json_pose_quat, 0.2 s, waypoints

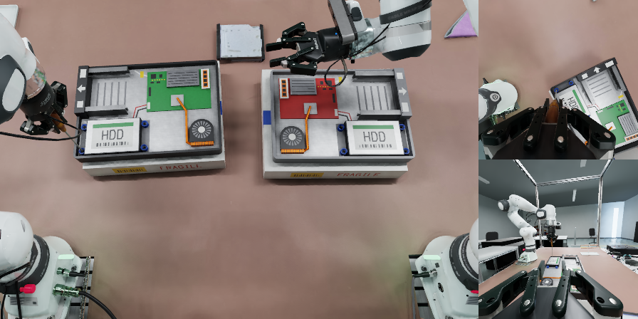R 446 -56 301, -17 98 -5, 99 17 -1, 39. L 298 447 242, -1 5 -100, 92 -40 -3, 24. Camera -95 19 1042, 35 0 -94, 0 -100 0
{"right": {"position": [0.446, -0.056, 0.301], "rotation": [0.530, -0.467, -0.553, -0.443], "gripper": 0.039}, "left": {"position": [0.298, 0.447, 0.242], "rotation": [0.024, -0.835, -0.549, -0.011], "gripper": 0.024}}

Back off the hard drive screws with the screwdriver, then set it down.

{"right": {"gripper": 0.040}, "left": {"position": [0.277, 0.443, 0.219], "rotation": [0.024, -0.661, -0.750, 0.008], "gripper": 0.000}}
